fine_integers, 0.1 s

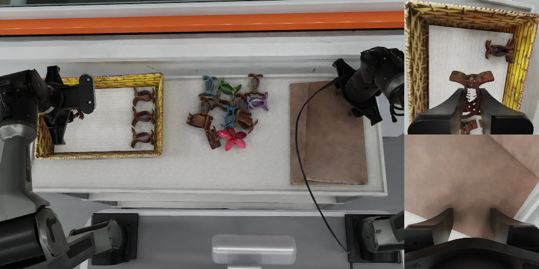R 310 -270 -60, 4 2 -100, 90 44 4, 51. L 279 368 48, 15 6 -99, 98 7 16, 19. Camera 3 0 846, 25 8 -96, -2 -100 -9
30980,-26959,-5956,16469,26472,568,5092,27882,36822,4777,20788,22522,2314,1892

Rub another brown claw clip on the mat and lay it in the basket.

29929,-27166,-5880,16293,26905,66,4980,29329,41926,2641,22052,21882,1301,0
